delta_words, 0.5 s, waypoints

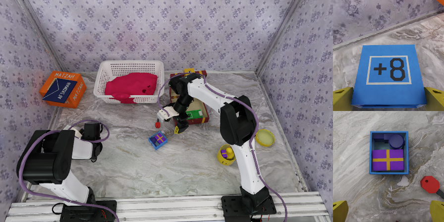R 32 762 456, -39 87 -30, -61 0 79, 80. L -410 814 391, -78 50 37, 43 0 90, 67. Camera 848, 2 82 57, 100 -2 0

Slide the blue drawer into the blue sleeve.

R left 19 down 30 near 6 tipaway 1 cw 1 tipleft 1 open 1 L up 31 near 5 tipnear 2 close 11
